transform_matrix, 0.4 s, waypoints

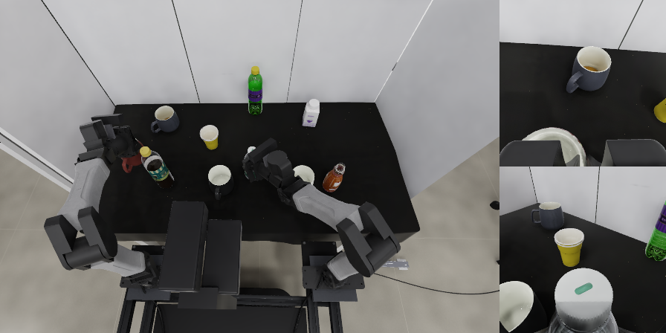R 364 -34 112, 72 60 -35, 64 -77 0, 58. L 418 375 140, 79 -13 -60, -5 -99 15, 7. Camera -95 -45 934, 48 2 -88, 1 -100 -2
right matrix: 0.268 0.639 0.721 0.364 0.223 -0.769 0.599 -0.034 0.937 0.001 -0.349 0.112; gripper: 0.058
left matrix: 0.611 -0.048 0.790 0.418 0.089 -0.988 -0.129 0.375 0.786 0.149 -0.599 0.140; gripper: 0.007

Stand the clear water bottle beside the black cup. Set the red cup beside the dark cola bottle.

right matrix: 0.271 0.639 0.720 0.333 0.217 -0.770 0.601 -0.030 0.938 -0.007 -0.347 0.103; gripper: 0.017
left matrix: 0.618 0.044 0.785 0.361 0.149 -0.987 -0.062 0.382 0.772 0.155 -0.616 0.119; gripper: 0.000
